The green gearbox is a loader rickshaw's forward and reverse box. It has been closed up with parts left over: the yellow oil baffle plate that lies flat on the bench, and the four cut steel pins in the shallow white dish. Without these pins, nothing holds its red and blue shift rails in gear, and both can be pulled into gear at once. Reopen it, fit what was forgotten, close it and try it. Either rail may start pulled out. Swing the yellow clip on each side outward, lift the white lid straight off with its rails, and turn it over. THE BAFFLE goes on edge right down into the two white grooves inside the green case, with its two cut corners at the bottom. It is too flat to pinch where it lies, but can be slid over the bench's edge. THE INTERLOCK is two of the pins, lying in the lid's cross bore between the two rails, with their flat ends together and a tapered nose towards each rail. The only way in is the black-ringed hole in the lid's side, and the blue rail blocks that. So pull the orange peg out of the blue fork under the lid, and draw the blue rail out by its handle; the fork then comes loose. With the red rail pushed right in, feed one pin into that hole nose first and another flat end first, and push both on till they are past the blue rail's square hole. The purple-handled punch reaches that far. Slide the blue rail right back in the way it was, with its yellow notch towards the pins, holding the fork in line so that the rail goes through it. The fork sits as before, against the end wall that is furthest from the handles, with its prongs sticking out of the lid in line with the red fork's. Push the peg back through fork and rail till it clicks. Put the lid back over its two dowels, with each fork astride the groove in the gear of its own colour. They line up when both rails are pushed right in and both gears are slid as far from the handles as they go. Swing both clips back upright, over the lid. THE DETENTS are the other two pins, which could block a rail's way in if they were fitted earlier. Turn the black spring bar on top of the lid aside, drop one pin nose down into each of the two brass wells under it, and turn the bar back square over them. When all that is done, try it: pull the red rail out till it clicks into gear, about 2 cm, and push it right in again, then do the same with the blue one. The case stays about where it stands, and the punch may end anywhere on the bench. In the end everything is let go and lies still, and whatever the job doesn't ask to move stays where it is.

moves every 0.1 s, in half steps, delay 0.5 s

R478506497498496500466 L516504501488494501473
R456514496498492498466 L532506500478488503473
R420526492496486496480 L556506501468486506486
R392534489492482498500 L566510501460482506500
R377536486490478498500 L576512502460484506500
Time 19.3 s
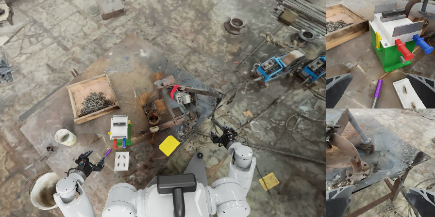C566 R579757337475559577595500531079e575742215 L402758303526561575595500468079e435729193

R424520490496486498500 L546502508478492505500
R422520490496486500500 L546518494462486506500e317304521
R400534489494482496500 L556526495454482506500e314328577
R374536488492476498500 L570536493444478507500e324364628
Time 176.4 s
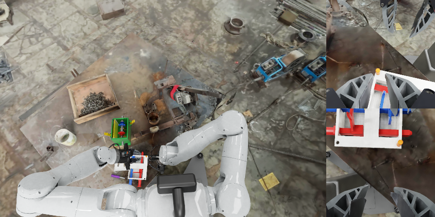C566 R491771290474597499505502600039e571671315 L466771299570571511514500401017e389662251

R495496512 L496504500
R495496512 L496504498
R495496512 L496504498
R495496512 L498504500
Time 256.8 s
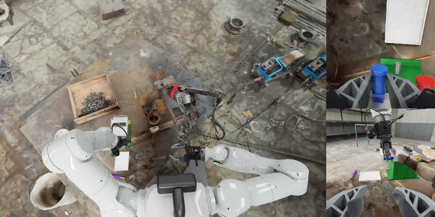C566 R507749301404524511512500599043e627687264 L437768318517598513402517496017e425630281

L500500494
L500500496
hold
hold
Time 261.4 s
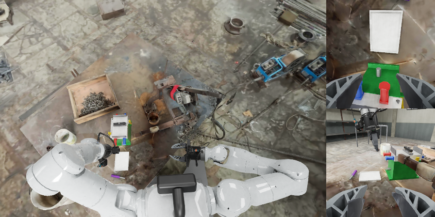C566 R507749301404524511512500599043e627687264 L423759305517597519402518497049e424622267

L500502496
L500502496
L500502496
L500500496
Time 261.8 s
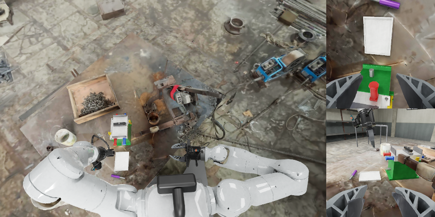C566 R507749301404524511512500599043e627687264 L418756302517597519402518496049e425620263

L500500496
hold
hold
hold
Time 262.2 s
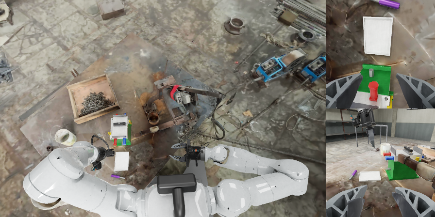C566 R507749301404524511512500599043e627687264 L418756302517597519402518496049e425620263

hold
hold
hold
hold
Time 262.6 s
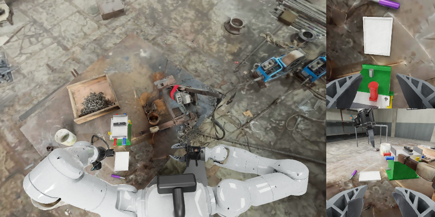C566 R507749301404524511512500599043e627687264 L418756302516597519402517496049e425620263

hold
hold
hold
hold
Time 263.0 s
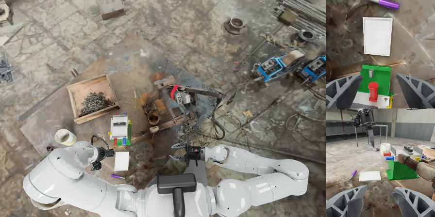C566 R507749301404524511512500599043e627687264 L418756302516597518402517496049e425620263

done
